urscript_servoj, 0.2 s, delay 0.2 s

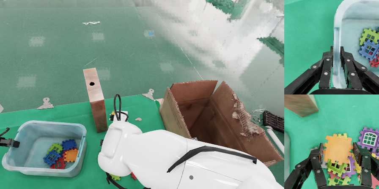R joints 78 -82 -70 75 -152 -82 164, 512 -87 76, 41 -3 -91, -22 -97 -7, 57. L joints -94 63 65 -32 103 64 -75, 566 282 108, 28 -14 -95, -26 -96 7, 13. Camera 222 -55 745, 60 -22 -77, -23 -97 10
servoj([1.3659, -1.4313, -1.2228, 1.3101, -2.6534, -1.4367, 2.8654]) # right
rq_move(109) # right
servoj([-1.6319, 1.0951, 1.1335, -0.5626, 1.7908, 1.1160, -1.3043]) # left
rq_move(220) # left

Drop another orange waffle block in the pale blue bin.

servoj([1.4068, -1.4496, -1.2098, 1.3591, -2.6318, -1.5187, 2.8823]) # right
rq_move(151) # right
rq_move(247) # left
